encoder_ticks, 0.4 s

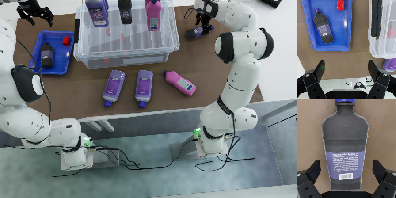R joints -9 31 4 -92 6 120 68, 670 -441 45, -5 13 -99, -97 -24 2, 88. L joints 3 -1 -2 -95 1 92 11, 543 460 332, -5 4 -100, -12 -99 -3, 87. Camera -195 -29 1110, 35 -2 -94, -9 -100 -1
1944,2397,2090,996,2119,3410,2820,88,2086,2036,2021,967,2060,3094,2174,87

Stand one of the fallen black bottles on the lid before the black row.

1947,2411,2091,975,2120,3457,2816,88,2086,2036,2021,967,2060,3094,2174,87
